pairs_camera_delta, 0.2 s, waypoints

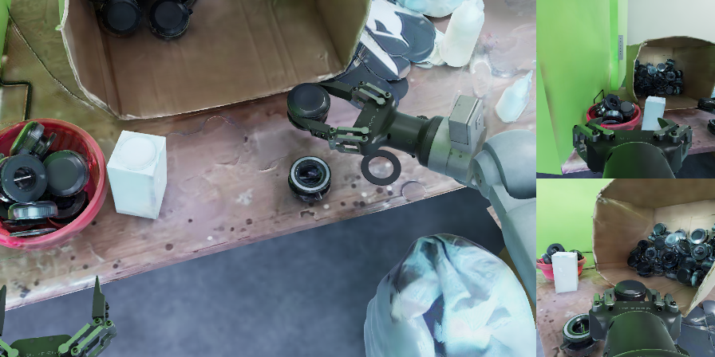R 57 -106 1035, -87 -31 38, 46 -79 40, 61. L -247 116 839, -10 -75 66, 99 -10 4, 103. Camera 953, 0 -45 -89

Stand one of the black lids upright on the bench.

R: position x=-53 y=+43 z=-43 rotation rx=+1.6 ry=+1.3 rz=+9.6 grip=-16
